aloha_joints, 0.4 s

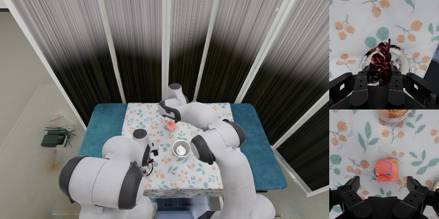R joints 30 39 -5 -89 6 129 25, 637 61 117, 1 2 -100, -74 -68 -2, 85. L joints 1 -12 -9 -171 -7 158 23, 306 214 89, -4 -1 -100, -94 -34 4, 29. Camera -102 68 1150, 62 4 -78, 7 -100 1
[0.022, -0.202, -0.165, -2.985, -0.117, 2.750, 0.410, 0.34, 0.527, 0.688, -0.096, -1.550, 0.097, 2.251, 0.434, 1.00]

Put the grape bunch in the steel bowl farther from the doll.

[0.017, -0.224, -0.163, -3.009, -0.130, 2.755, 0.411, 0.22, 0.540, 0.672, -0.113, -1.554, 0.094, 2.215, 0.446, 1.00]
